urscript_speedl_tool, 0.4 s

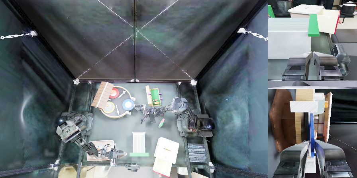R -12 1147 365, -97 1 25, -1 -100 0, 5. L -69 1158 -12, 94 34 0, 0 0 -100, 0. Camera 1245, 0 91 42, 100 0 0

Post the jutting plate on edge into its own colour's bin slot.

speedl(in_tool([0.003, 0.027, -0.001, 0.00, 0.00, 0.00]), a=5) # right
rq_move(255) # right
speedl(in_tool([0.000, 0.000, 0.000, 0.00, 0.00, 0.00]), a=5) # left
rq_move(255) # left
